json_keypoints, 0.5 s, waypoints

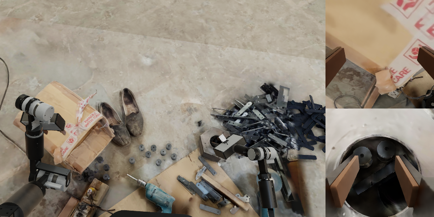R 592 -293 86, 46 39 -79, 64 -77 0, 37. L 491 470 335, 2 -2 -100, 2 -100 2, 74. Camera 79 -25 1445, 45 2 -89, 7 -100 1
{"right": {"points": [536.6, -340.4, 181.7, 574.0, -271.6, 86.5, 610.4, -315.0, 86.2]}, "left": {"points": [487.9, 472.0, 455.3, 491.6, 422.8, 336.2, 489.8, 516.8, 334.5]}}

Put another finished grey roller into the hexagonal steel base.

{"right": {"points": [507.0, -315.8, 233.7, 540.3, -254.4, 132.1, 573.1, -300.7, 130.7]}}
